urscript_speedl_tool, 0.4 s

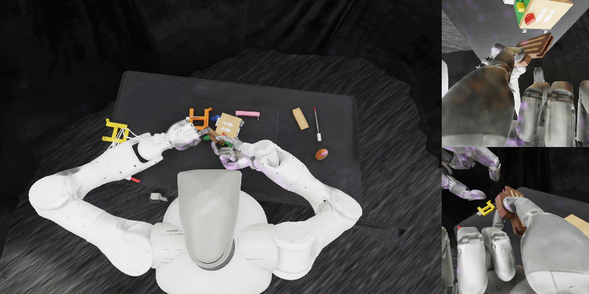R -31 1043 353, -77 -22 60, 62 -52 60, 9, tips -39 -87 194, -40 -102 194, -24 -78 98, -3 -82 92, 18 -87 80. L -83 1017 364, 45 82 36, 60 -57 56, 32, tips -46 73 197, -45 112 197, -25 75 101, -5 78 96, 15 80 86. Camera 1288, -1 96 30, 100 1 0

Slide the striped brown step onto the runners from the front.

speedl(in_tool([0.000, -0.014, 0.011, 0.03, 0.02, 0.01]), a=5) # right
rq_move(255) # right
set_thumb([0.000, 0.000, 0.000]) # right
set_index([0.000, 0.000, 0.000]) # right
set_middle([0.000, 0.000, 0.000]) # right
set_ring([0.000, 0.000, 0.000]) # right
set_little([0.000, 0.000, 0.000]) # right
speedl(in_tool([0.000, 0.000, 0.000, 0.00, 0.00, 0.00]), a=5) # left
rq_move(163) # left
set_thumb([0.000, 0.000, 0.000]) # left
set_index([0.000, 0.000, 0.000]) # left
set_middle([0.000, 0.000, 0.000]) # left
set_ring([0.000, 0.000, 0.000]) # left
set_little([0.000, 0.000, 0.000]) # left
